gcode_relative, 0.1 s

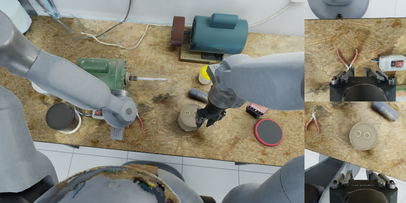R 266 -188 215, -21 5 -98, 29 -95 -11, 35. L 305 110 98, 20 6 -98, 3 100 7, 27. Camera 78 -23 941, 34 3 -94, 10 -99 0

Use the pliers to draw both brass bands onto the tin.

M2
